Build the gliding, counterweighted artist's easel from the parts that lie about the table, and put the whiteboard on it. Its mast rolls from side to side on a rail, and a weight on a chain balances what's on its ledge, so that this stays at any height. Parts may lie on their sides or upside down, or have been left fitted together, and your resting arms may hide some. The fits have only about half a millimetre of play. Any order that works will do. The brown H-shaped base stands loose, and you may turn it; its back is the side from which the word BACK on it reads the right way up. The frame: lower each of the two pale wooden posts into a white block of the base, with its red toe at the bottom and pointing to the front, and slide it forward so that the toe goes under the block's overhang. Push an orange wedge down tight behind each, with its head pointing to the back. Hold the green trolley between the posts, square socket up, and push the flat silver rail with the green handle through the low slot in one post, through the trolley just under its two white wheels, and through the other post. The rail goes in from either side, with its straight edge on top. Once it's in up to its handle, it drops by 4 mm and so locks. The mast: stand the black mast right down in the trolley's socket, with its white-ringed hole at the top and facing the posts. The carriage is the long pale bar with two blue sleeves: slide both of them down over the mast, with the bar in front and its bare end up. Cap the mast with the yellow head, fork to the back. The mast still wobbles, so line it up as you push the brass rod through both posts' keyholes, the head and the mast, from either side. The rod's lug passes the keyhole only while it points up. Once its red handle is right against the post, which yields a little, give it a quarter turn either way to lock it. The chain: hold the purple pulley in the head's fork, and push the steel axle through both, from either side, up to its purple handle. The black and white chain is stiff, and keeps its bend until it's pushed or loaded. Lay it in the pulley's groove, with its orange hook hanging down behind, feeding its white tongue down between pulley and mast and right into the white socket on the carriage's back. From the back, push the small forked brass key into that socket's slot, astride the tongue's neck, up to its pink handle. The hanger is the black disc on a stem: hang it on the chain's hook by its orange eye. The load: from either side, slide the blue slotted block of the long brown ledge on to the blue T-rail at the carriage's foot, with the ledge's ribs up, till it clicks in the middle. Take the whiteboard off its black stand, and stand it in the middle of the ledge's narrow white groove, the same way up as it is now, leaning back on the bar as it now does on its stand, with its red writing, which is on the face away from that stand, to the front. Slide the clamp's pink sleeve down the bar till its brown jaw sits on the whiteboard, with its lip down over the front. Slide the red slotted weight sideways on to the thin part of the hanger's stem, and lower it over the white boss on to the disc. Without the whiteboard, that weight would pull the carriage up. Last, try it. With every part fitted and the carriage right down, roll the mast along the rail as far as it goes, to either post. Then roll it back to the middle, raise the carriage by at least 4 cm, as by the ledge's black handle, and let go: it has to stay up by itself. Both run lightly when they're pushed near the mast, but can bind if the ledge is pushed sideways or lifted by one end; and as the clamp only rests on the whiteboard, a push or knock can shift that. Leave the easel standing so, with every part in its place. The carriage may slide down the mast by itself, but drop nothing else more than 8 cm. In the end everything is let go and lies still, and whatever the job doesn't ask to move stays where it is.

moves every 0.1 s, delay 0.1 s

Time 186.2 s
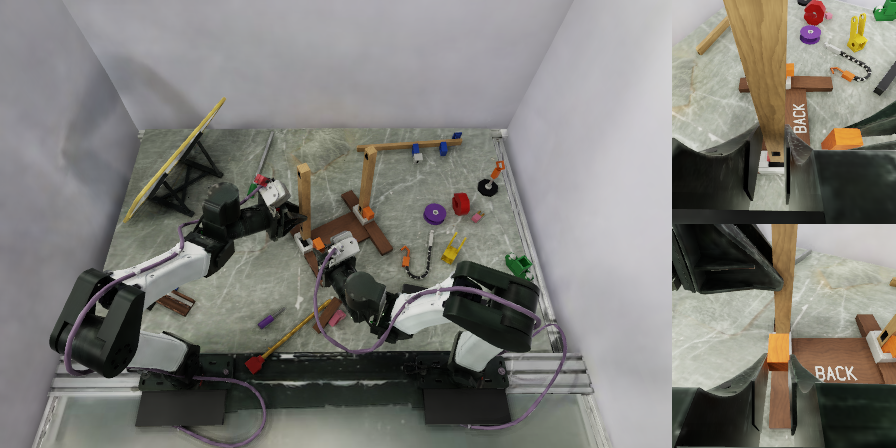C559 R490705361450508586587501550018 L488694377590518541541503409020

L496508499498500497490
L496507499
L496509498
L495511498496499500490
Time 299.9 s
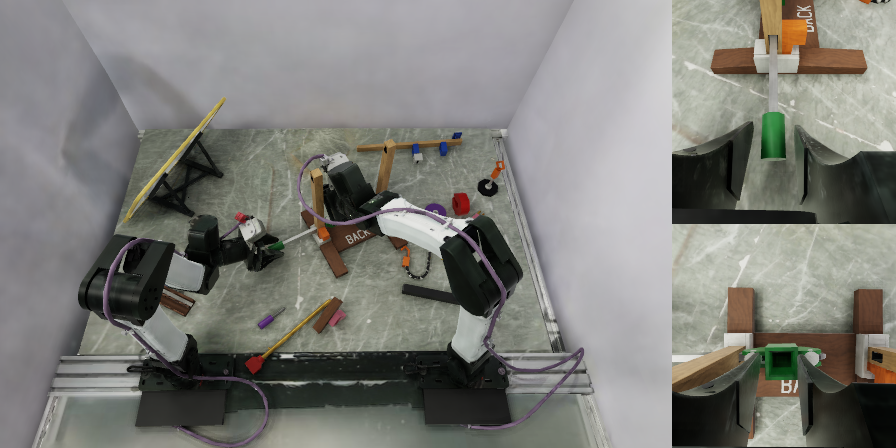C559 R501718395468571562588498547035 L472725372590525537538500407040

L495503499
L495503499
L495503499
L495503499
L495502499
L496502499
L497501500
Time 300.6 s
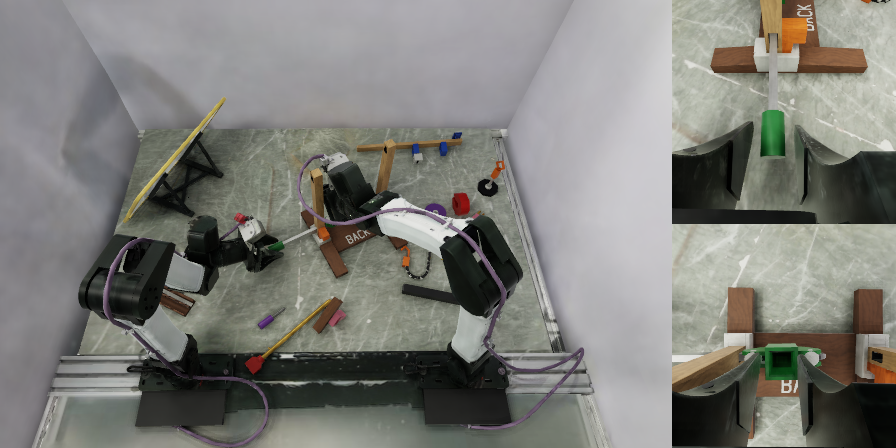C559 R501718395468571562588498547035 L471725372590525537538500408040

L497501500
L496502499
L496502500
L497502500
L497502500
L497502500
L497501500
L496502500
L496502500
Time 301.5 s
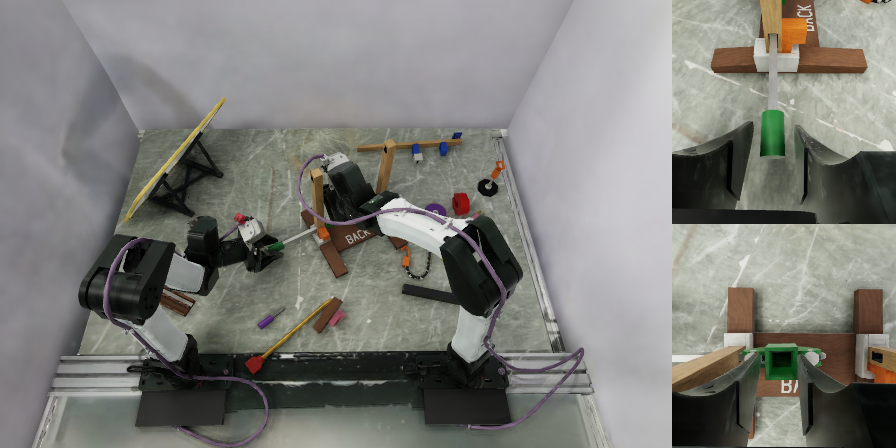C559 R501718395468571562588498547035 L471725372590525537538500408040

L497501500
L497501500
L497501500
L497501500
L497501500
L497501500
L498501501
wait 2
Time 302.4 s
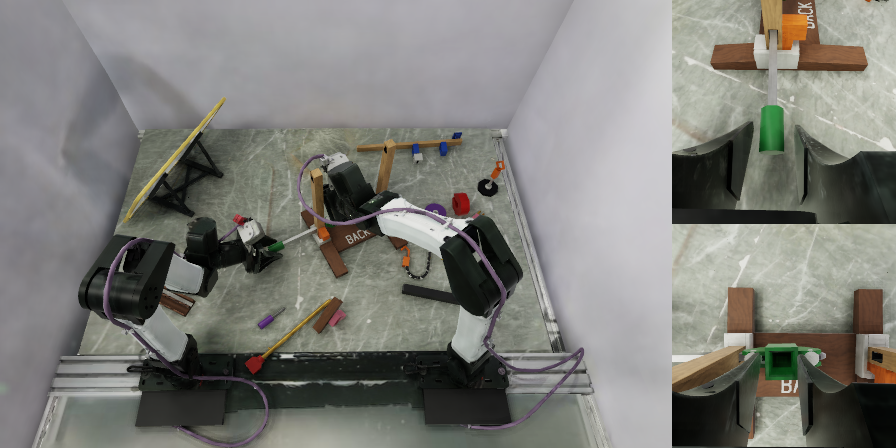C559 R501718395468571562588498547035 L471725371589525538539500408040

hold
hold
hold
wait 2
L499500501500500501460
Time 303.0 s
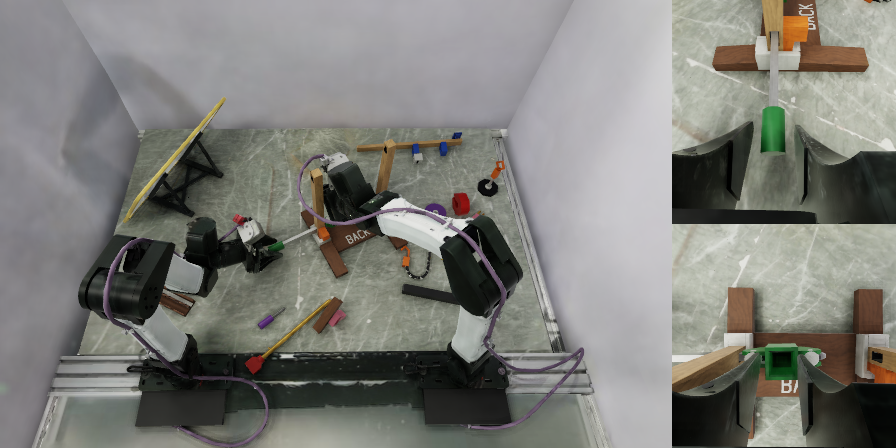C559 R501718395468571562588498547035 L471725372589525538539501408033

L500500500500500501460
L500500500500500500474
L500500500500500500481
L500500500499500500480
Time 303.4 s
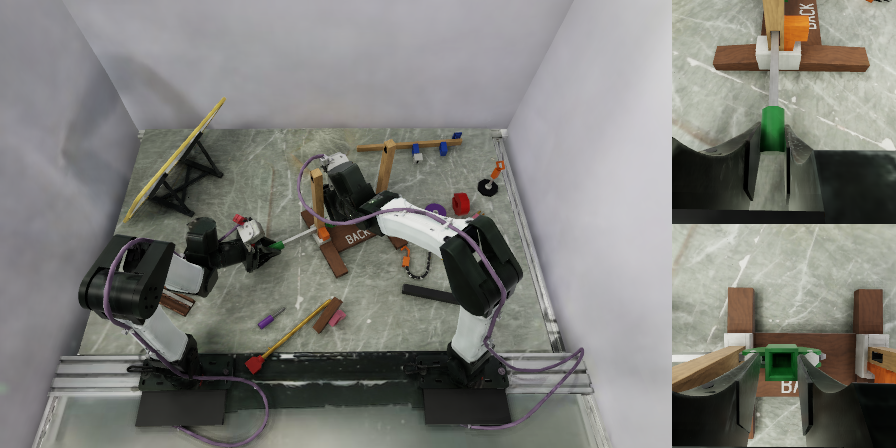C559 R501718395468571562588498547035 L471725372589525538539501408020

L500500500500500500480
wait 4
L503497503500501501490
L506494505501503501490
L509493506501503501490
L510492508
L511493508
L511493508
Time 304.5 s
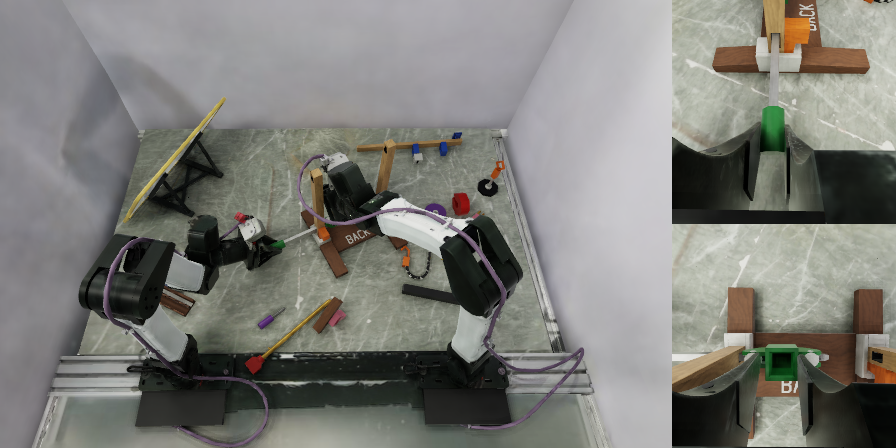C559 R501718395468571562588498547035 L472725373589525538539500408020

L511494508503501500490
L512494509
L513494509
L513493509
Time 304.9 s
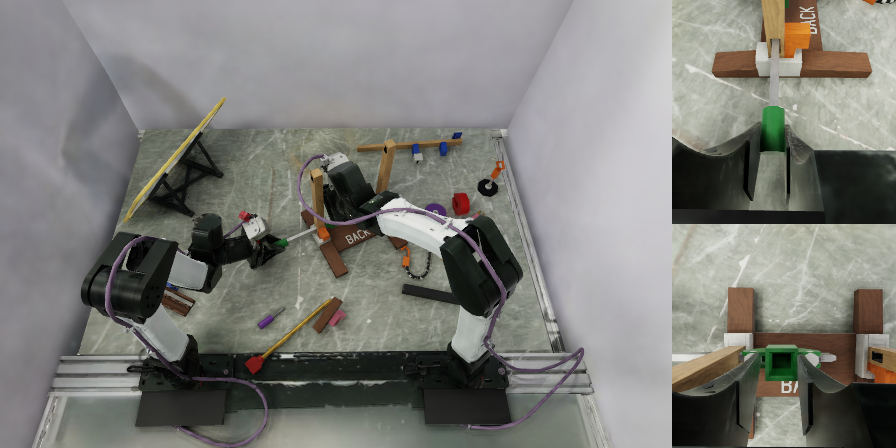C559 R501718395468571562588498547035 L474725374589526538539501408020

L510493508
L508493506
L506493505
L506493505
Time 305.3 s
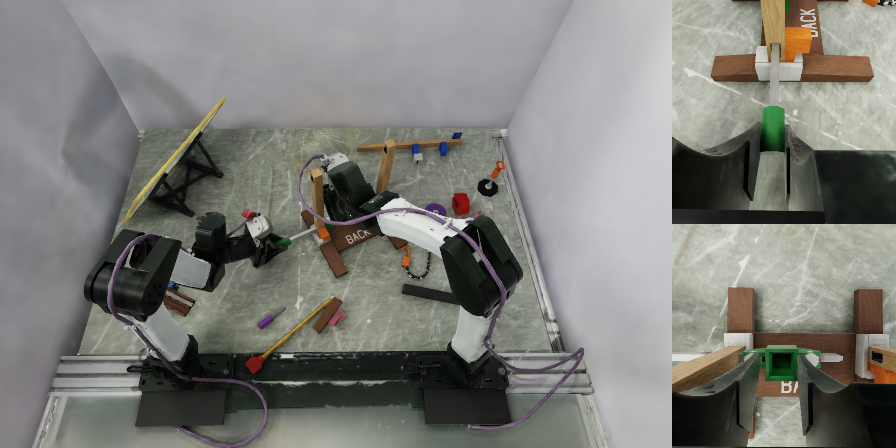C559 R501718395468571562588498547035 L475725374589526538539501408020

L506493505
L506493505
L506493505
L505493505
L504494504
L502495502
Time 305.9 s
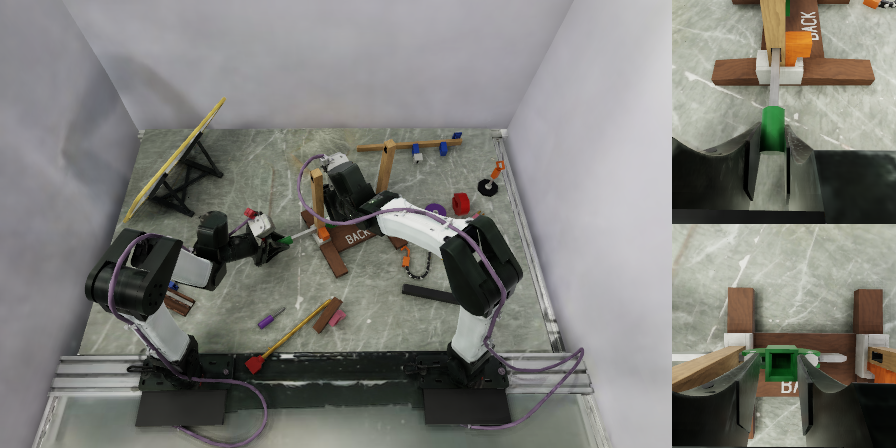C559 R501718395468571562588498547035 L476725375589526538539501408020

L502495502
L502495502
L502495502
L501495502
L501495502
L501495502
L501495502
L501495502
L501495502
L501496501
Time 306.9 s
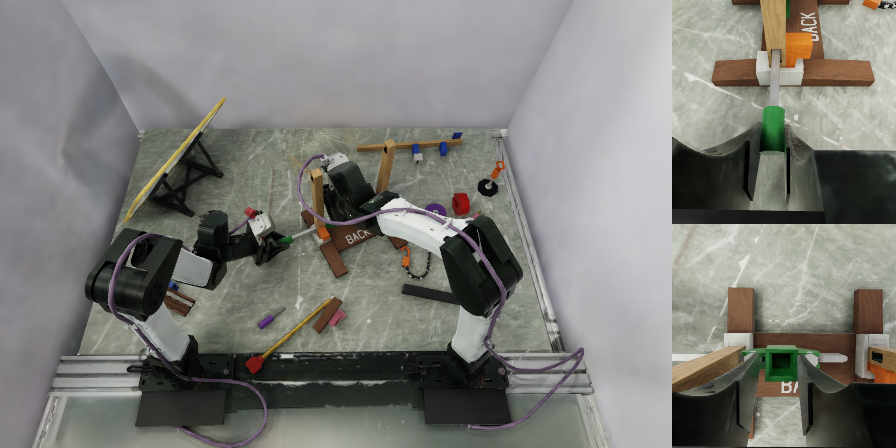C559 R501718395468571562588498547035 L476724375589526537538501408020

L501496501
L501496501
L501496501
L501496501
L501496501
L504497502
L508498503502500498490
L511497504502500498490
L513496506503500498490
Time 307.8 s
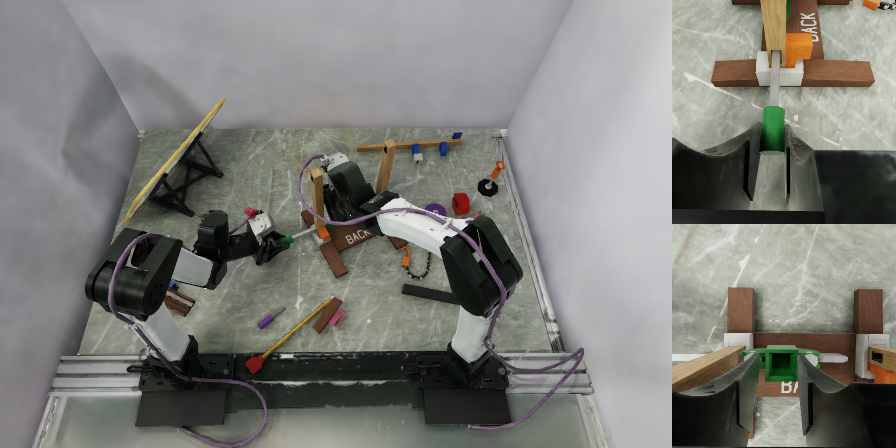C559 R501718395468571562588498547035 L477724376589525537539501408020

L513496506502500498490
L513496506503500498490
L513496506503500498490
L512496506503500499490
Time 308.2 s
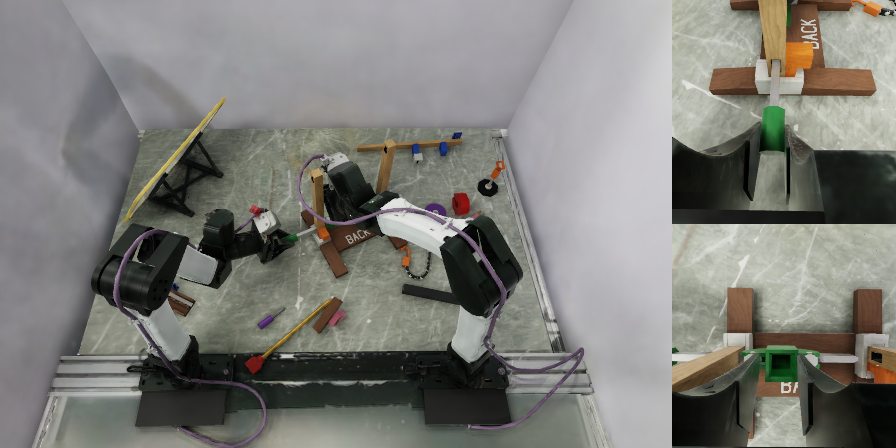C559 R501718395468571562588498547035 L480724377589525538539501408020

L512495505
L512495506
L511495505
L509495505
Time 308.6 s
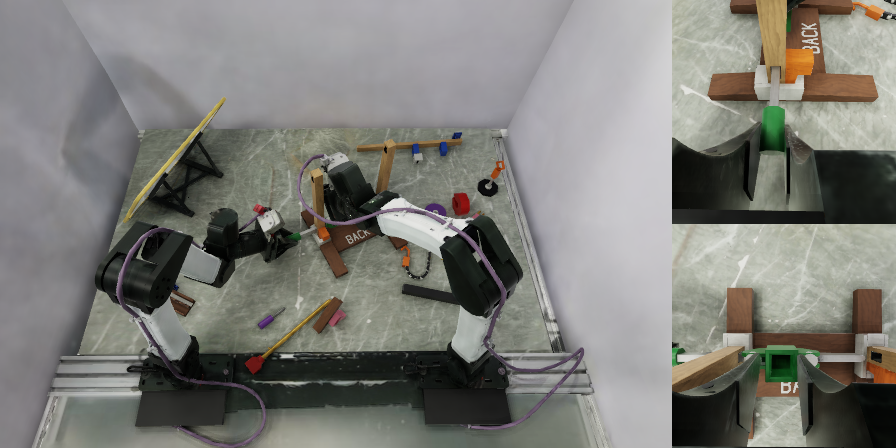C559 R501718395468571562588498547035 L482724378589525538539501408020

L507496503
L506496503
L505496503
L505496502
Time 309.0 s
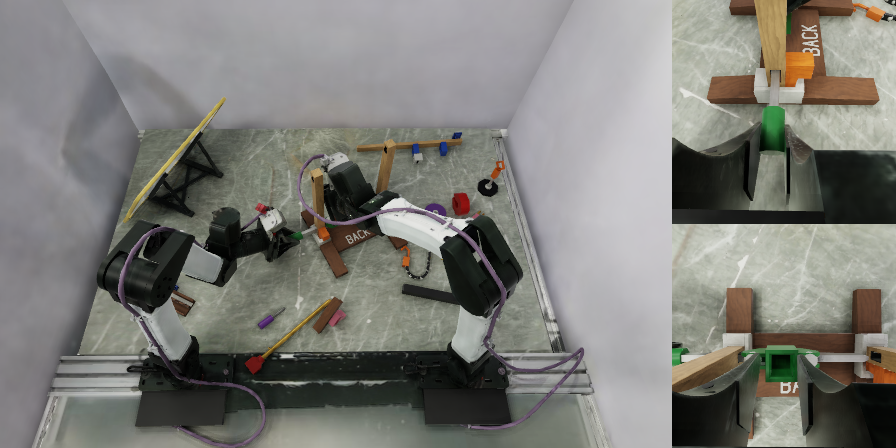C559 R501718395468571562588498547035 L483724378589525538539501408020

L505496502
L505496502
L505496502
L505496502
L504496502
L504496502
L503496502
L503496501
L502496501
L505498502503500497490
L507500503503500496490
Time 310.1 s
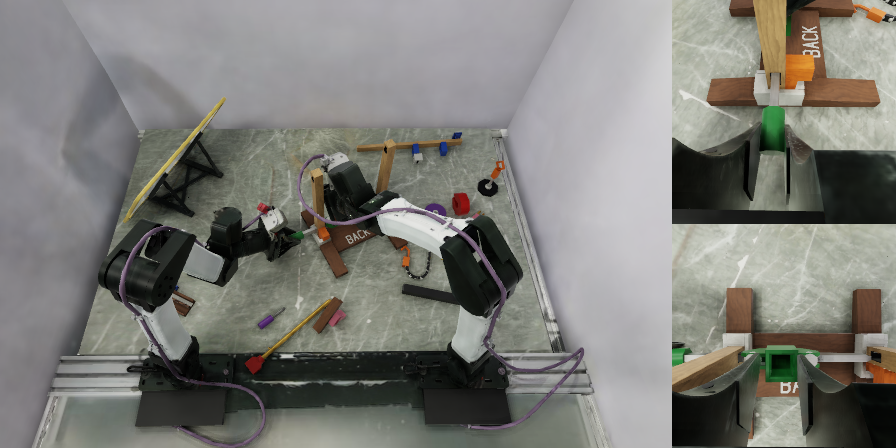C559 R501718395468571562588498547035 L483724379589525538539501408020

L509499504504500496490
L508497503503500497490
L507497502
L507497502
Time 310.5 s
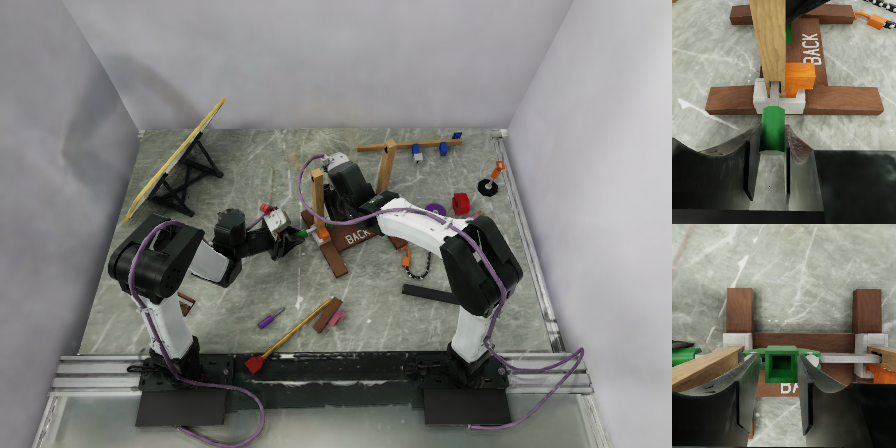C559 R501718395468571562588498547035 L486725380590521539540502408020

L507497503
L507497503
L505497502
L503497501
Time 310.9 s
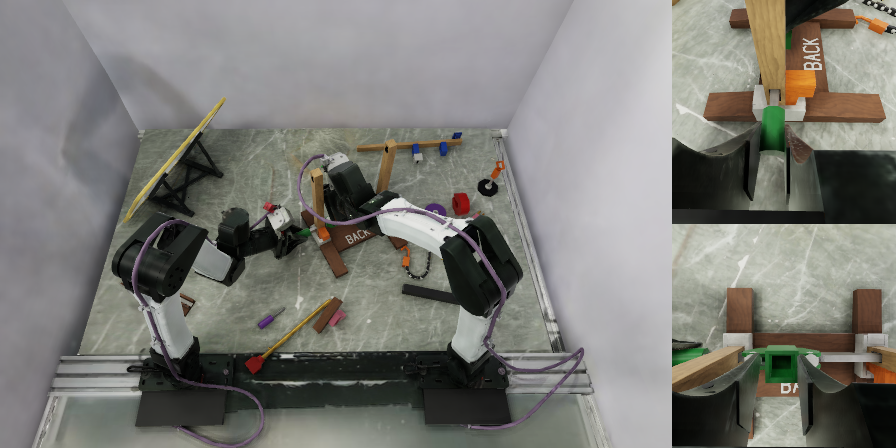C559 R501718395468571562588498547035 L488725381590521539540502408020

L501497500
L500497500
L500497499
L500497500
L501497499
L500497499
L500497499
L500497500
L500497499
L500497499
L500497499
L500497499
L500497499
L500497500
L500498499
L500498499
L500497499
L500498499
L500498499
L500498499
L500498499
L500498499
L500498499
R502500501 L503497501
R504500502 L505497502
R507500503 L507497503
R510500505 L508497504
R512500505 L509497504
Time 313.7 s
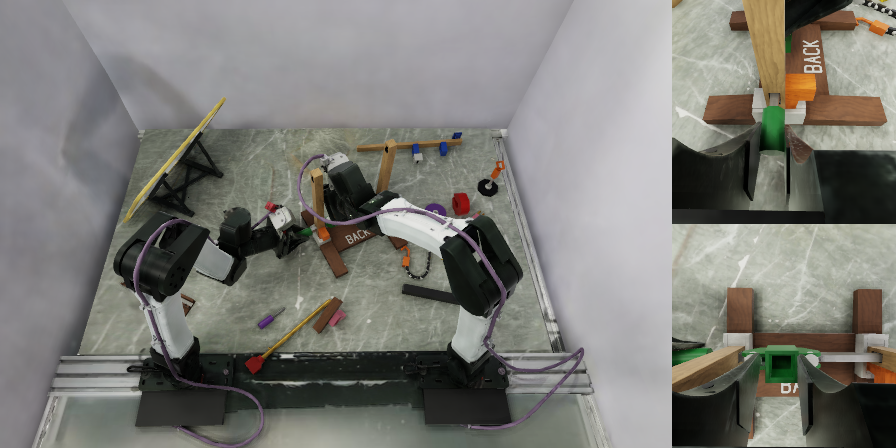C559 R501718395468572562588499547035 L489725381589521539540503408020

R515500507 L509497504
R517500507 L509497504
R518500507 L509497504
R518499507 L508496504
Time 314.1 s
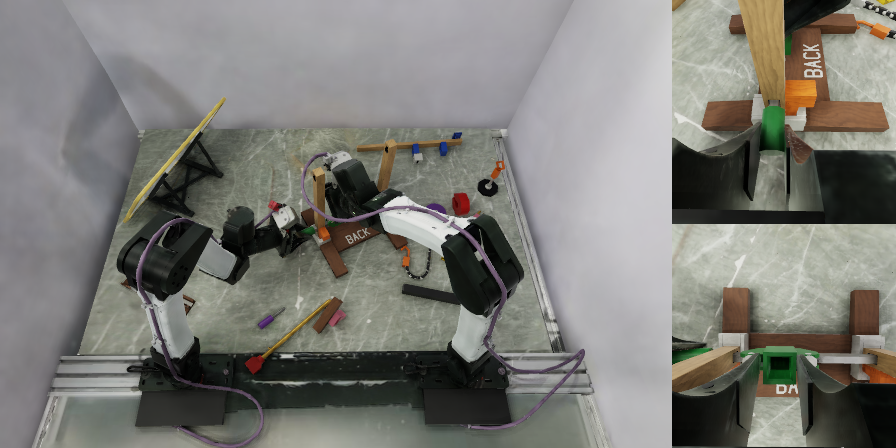C559 R503718396468572561588499548035 L490724382590521540540503408020

R517498507 L508496504501501500490
R516497507 L507496503
R515497506 L506496503
R513496505 L505498502
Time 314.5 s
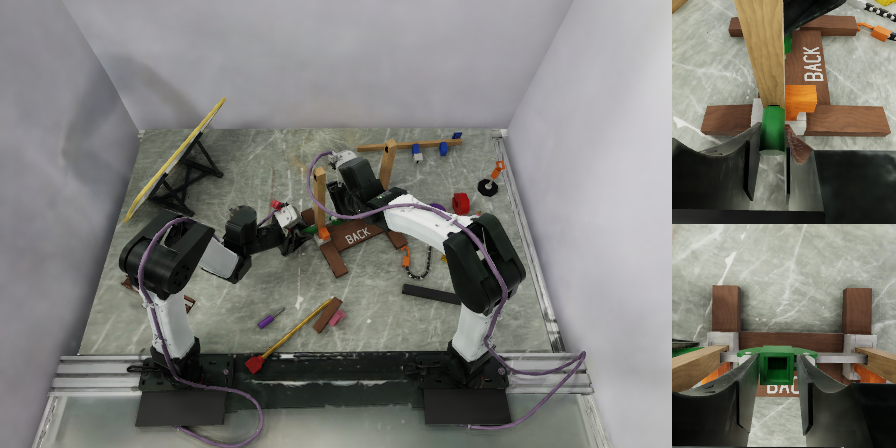C559 R506719397467573560588500548035 L491724383589521540540503408020

R510495504 L504501501
R509495504 L503504500499501501490
R508494504 L502506499498501501490
R508494504 L501508498497501502490
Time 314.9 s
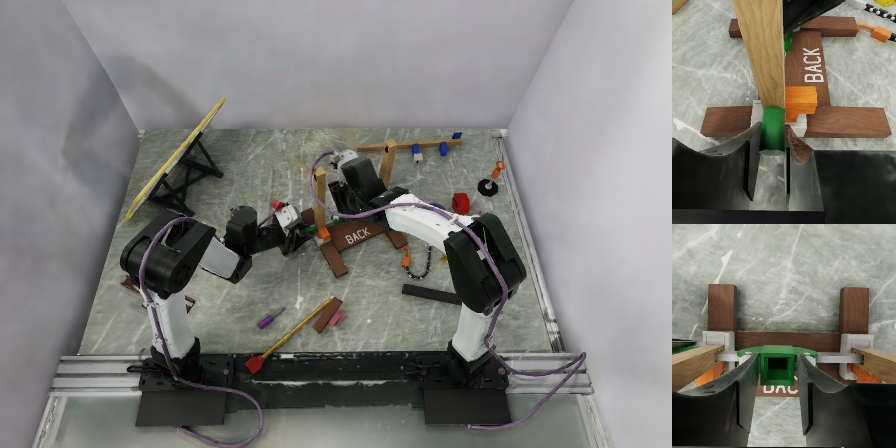C559 R506719397467573560587499548035 L492724383590520540540504408020

R509495504 L500510498496501502490
R508494504 L499513497495500503490
R509494504 L499513497495500503490
R508495504 L499512497495500503490
R508495504 L499512497495500503490
R508494504 L499513497495500503490
R508494504 L499513497495500503490
R508494504 L499513497495500503490
R508495504 L499512497495500503490
R508494504 L499512497495500503490
R507494503 L499512497495500503490
R506495502 L499512497495500503490
R506495502 L499512497495500503490
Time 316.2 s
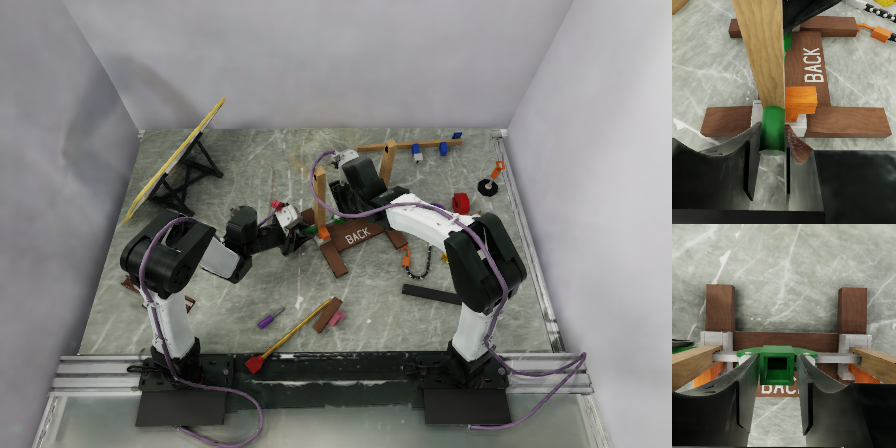C559 R507719398467573560588499548035 L492724383590520540540504408020

R506494502 L499512497495500502490
R506494503 L499512497495500502490
R506494503 L499512497495500502490
R506494503 L499511497495500502490
R505494503 L499511497495500502490
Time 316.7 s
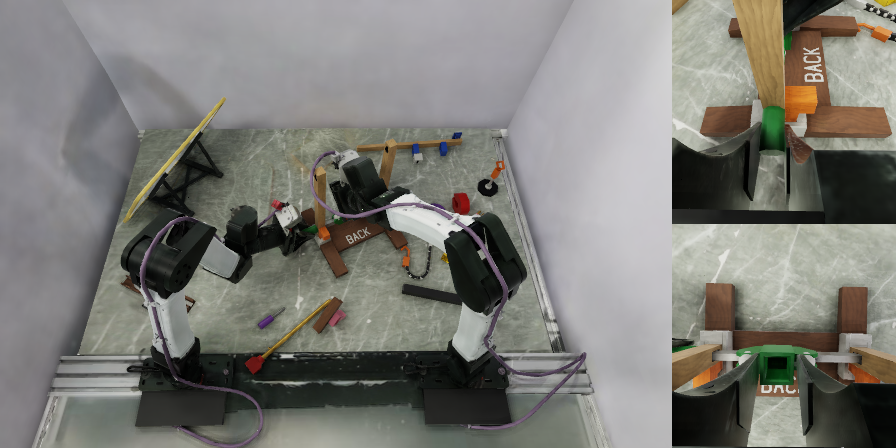C559 R507719398467573560588499548035 L492725383590520539540503408020

R505494503 L499511496495500502490
R505494503 L499511496495500502490
R505493503 L498511496495500502490
R505494502 L498511497495500502490
R504494502 L499511496495500502490
R504495502 L499511496495500502490
R503496502 L498511496495500502490
R503496502 L498511497495500502490
